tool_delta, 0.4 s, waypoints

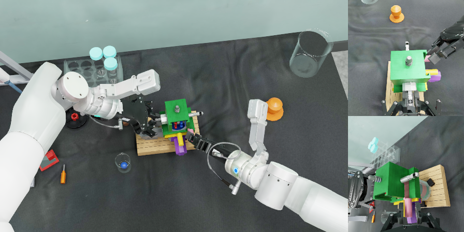R 51 968 417, -61 48 63, 69 72 11, 21. L -45 957 459, 70 71 10, 14 1 -99, 12. Camera 1083, 0 90 44, 100 0 0

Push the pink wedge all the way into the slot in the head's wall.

R499498470500500500499 L496500470500500500499
